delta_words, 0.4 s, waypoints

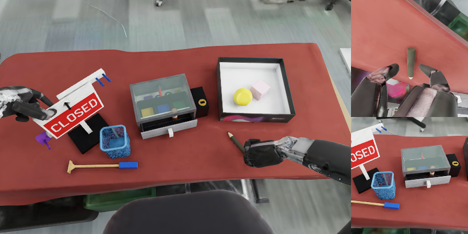R 247 736 246, -24 86 44, -83 5 -55, 36, tips 19 7 142, 21 69 146, 4 36 88, -12 31 84, -31 31 83. L -323 520 297, 62 75 24, -51 15 84, 6, tips 14 27 139, 12 58 142, 15 37 84, 30 31 80, 47 27 75. Camera 766, -1 89 46, 100 1 0

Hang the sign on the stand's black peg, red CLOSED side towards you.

R right 0 tipaway 0 close 1t500500500 L right 1 away 1 cw 1 open 29t500498500i500503501
